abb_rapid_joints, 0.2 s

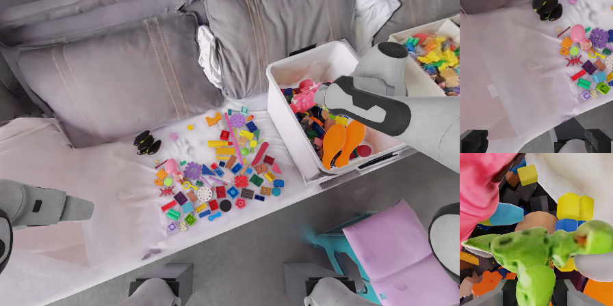R joints -3 23 -1 -109 1 132 60, 629 -347 187, 0 0 -100, -34 -94 0, 25. L joints 11 -47 15 -160 13 114 63, 271 447 322, 1 1 -100, -3 -100 -1, 78. Camera 223 41 849, 35 0 -94, 0 -100 0
T_ROB_R: MoveAbsJ [-3.5,23.4,-0.7,-108.6,0.7,132.3,60.2], vmax, fine, tool0;
T_ROB_R: g_MoveTo 24.9;
T_ROB_L: MoveAbsJ [11.3,-47.0,15.3,-159.7,12.6,113.8,63.5], vmax, fine, tool0;
T_ROB_L: g_MoveTo 78.0;

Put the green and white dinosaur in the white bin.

T_ROB_R: MoveAbsJ [-3.5,23.5,-0.7,-108.6,0.7,132.4,60.2], vmax, fine, tool0;
T_ROB_R: g_MoveTo 64.5;
